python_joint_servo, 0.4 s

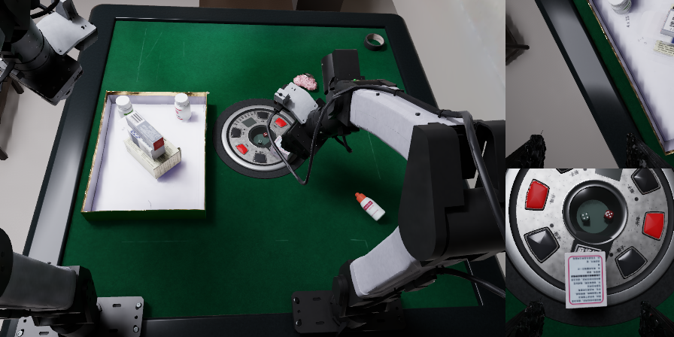R joints 5 88 54 -32 -16 -44, 337 -156 83, 36 31 -88, 77 -63 9, 58. L joints 2 81 88 -72 -8 34, 313 264 253, 40 15 -90, -45 -83 -34, 50. Camera -121 -1 704, 52 -9 -85, -5 -100 7
right.servo_j([0.081, 1.538, 0.935, -0.555, -0.285, -0.773])
right.gripper.move(0.058)
left.servo_j([0.027, 1.410, 1.530, -1.265, -0.140, 0.596])
left.gripper.move(0.050)

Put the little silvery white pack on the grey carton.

left.servo_j([0.150, 1.341, 1.612, -1.370, 0.048, 0.338])
left.gripper.move(0.049)
